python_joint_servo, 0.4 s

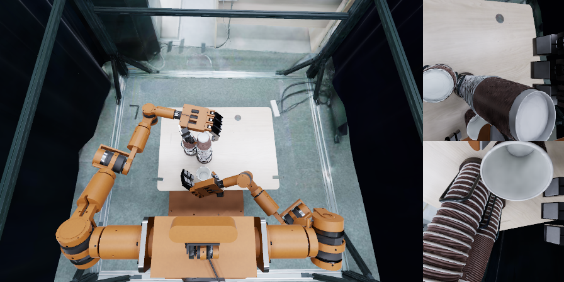R joints 112 -85 -132 -79 -102 -67 37, 324 3 107, 89 -12 -43, -27 -92 -29, 94, tips -129 -38 143, -198 -144 125, -176 -175 122, -152 -202 108. L joints -144 -91 -67 26 -107 -89 -77, 473 29 349, -10 15 -98, 57 -80 -18, 73, tips -132 53 134, -166 136 128, -141 164 127, -115 188 116. Camera 78 -10 1463, 32 -1 -95, 0 -100 2
right.servo_j([1.962, -1.486, -2.306, -1.382, -1.787, -1.169, 0.653])
right.gripper.move(0.094)
right.move_thumb(-0.129, -0.038, 0.143)
right.move_index(-0.198, -0.144, 0.125)
right.move_middle(-0.176, -0.175, 0.122)
right.move_ring(-0.152, -0.202, 0.108)
left.servo_j([-2.508, -1.595, -1.161, 0.459, -1.864, -1.550, -1.352])
left.gripper.move(0.073)
left.move_thumb(-0.132, 0.053, 0.134)
left.move_index(-0.166, 0.136, 0.128)
left.move_middle(-0.141, 0.164, 0.127)
left.move_ring(-0.115, 0.188, 0.116)

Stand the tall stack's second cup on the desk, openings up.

right.servo_j([1.916, -1.467, -2.305, -1.496, -1.835, -1.177, 0.727])
right.gripper.move(0.093)
right.move_ring(-0.151, -0.202, 0.109)
left.servo_j([-2.514, -1.604, -1.162, 0.444, -1.862, -1.548, -1.342])
left.gripper.move(0.051)
left.move_thumb(-0.131, 0.057, 0.131)
left.move_index(-0.157, 0.127, 0.127)
left.move_middle(-0.120, 0.144, 0.128)
left.move_ring(-0.095, 0.168, 0.116)
